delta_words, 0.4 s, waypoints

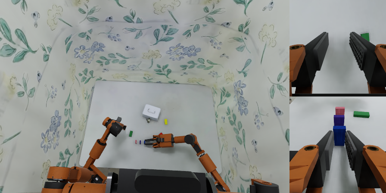R 12 1293 285, -87 49 4, 5 1 100, 17. L -171 1244 386, 11 97 22, 93 -2 -35, 33. Camera 1327, 0 89 45, 100 0 0

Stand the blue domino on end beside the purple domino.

R down 2 tipaway 0 close 14 L tipaway 0 open 1
